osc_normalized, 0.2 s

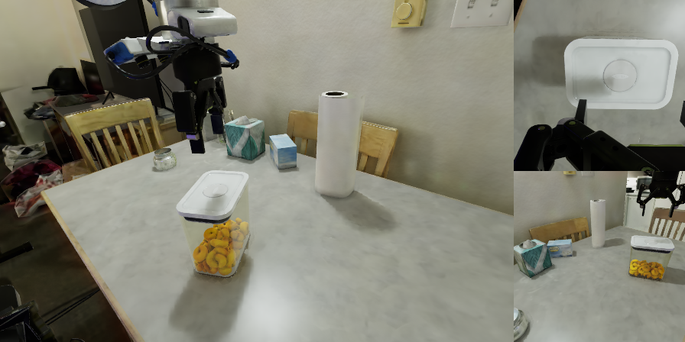R 542 -52 259, 0 0 -100, 87 49 0, 88. Camera 279 -429 433, 63 62 -47, 68 -73 -6

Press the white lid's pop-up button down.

done
